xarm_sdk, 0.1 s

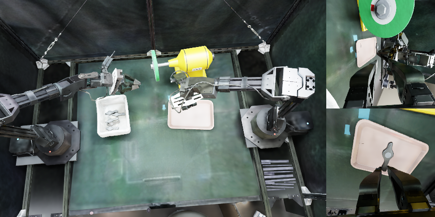R 100 -125 92, -3 -2 -100, 28 -96 1, 12. L 183 82 190, 7 -91 -40, 7 -40 91, 22. Camera -221 -6 1044, 32 -1 -95, -7 -100 -1
right.set_servo_cartesian([100.0, -124.7, 91.6, 179.3, 1.8, 16.2])
right.set_gripper_position(165)
left.set_servo_cartesian([182.9, 82.3, 190.4, 113.9, 2.2, 5.4])
left.set_gripper_position(310)

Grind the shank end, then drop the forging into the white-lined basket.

right.set_servo_cartesian([121.5, -105.8, 113.6, 180.7, 0.2, 26.7])
right.set_gripper_position(0)
left.set_servo_cartesian([186.0, 74.4, 197.8, 110.4, 2.4, 5.2])
left.set_gripper_position(321)
